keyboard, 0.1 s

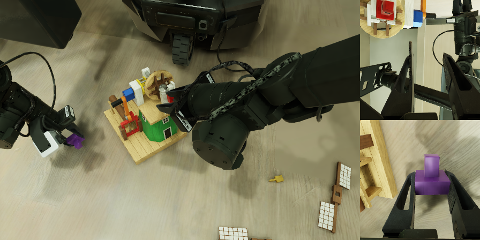R -272 571 343, 38 92 2, -83 35 -43, 32. L -25 379 313, -69 55 47, -53 7 -85, 31. Camera 642, 0 82 58, 100 0 0

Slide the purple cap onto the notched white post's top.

R> d5 r2 s2 k1 q1 l3 x32 L> r2 s4 i2 q1 j1
